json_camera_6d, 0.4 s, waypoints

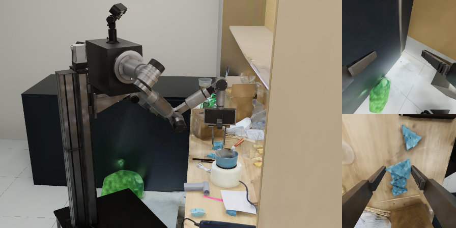R 240 142 1935, -1 97 25, -99 -4 10, 50. L -66 21 2677, 60 51 61, 55 29 -79, 92. Base. Head -39 39. Camera 852, 0 -94 -34
{"right": {"position": [0.240, 0.142, 1.935], "rotation": [-0.103, 0.249, -0.963, -0.995, -0.038, 0.097], "gripper": 0.050}, "left": {"position": [-0.066, 0.021, 2.677], "rotation": [0.578, -0.809, 0.108, 0.548, 0.287, -0.786], "gripper": 0.092}, "base": [0.000, 0.000, 0.000], "head": [-0.687, 0.680]}

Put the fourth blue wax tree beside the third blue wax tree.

{"right": {"position": [0.240, 0.151, 1.935], "rotation": [-0.098, 0.242, -0.965, -0.995, -0.030, 0.094], "gripper": 0.040}, "left": {"position": [-0.066, 0.021, 2.677], "rotation": [0.579, -0.808, 0.109, 0.549, 0.287, -0.785], "gripper": 0.092}, "base": [0.000, 0.000, 0.000], "head": [-0.686, 0.679]}
